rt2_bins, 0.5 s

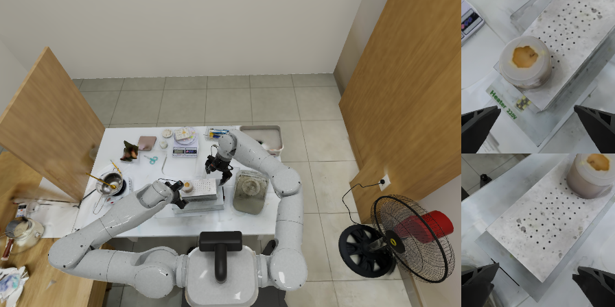R 457 54 171, -26 36 -90, 70 71 9, 78. L 366 219 171, 41 -17 -90, -68 -71 -18, 78. Camera -128 -46 1293, 54 2 -84, 0 -100 -2

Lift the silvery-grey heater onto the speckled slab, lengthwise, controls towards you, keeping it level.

0 127 138 92 127 128 143 0 136 115 92 133 117 142 0
